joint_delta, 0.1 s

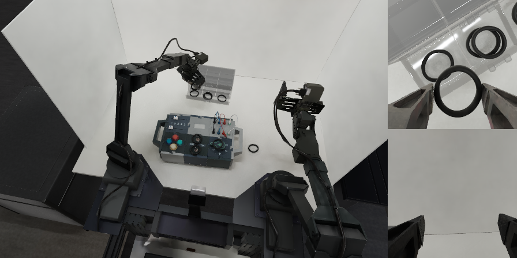R joints 1 -55 67 1 -12 1, 293 -285 373, 100 4 -3, 4 -100 -6, 67. L joints -20 27 -1 -9 48 22, 482 101 132, 24 -20 -95, -60 -80 2, 43. Camera -340 -30 976, 55 9 -83, 16 -99 0

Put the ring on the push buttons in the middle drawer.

L507503473497507504481
